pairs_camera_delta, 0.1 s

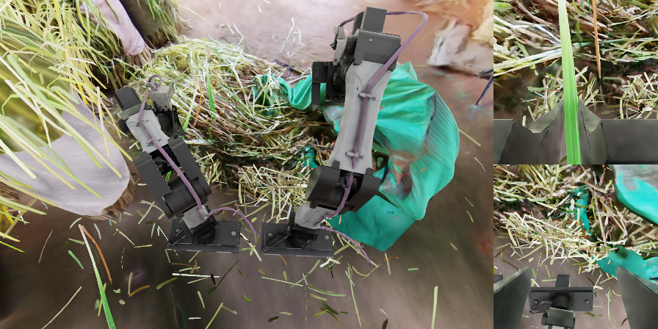R 223 -157 682, 2 0 100, 100 4 -2, 87. L -220 -108 853, 33 -23 92, 94 4 -33, 14. Camera 959, 0 -48 -88

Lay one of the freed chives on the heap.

R: rotation rx=-0.1 ry=-0.1 rz=+0.0 | L: position x=+2 y=-35 z=+26 rotation rx=-2.5 ry=-1.5 rz=-0.9 grip=-2
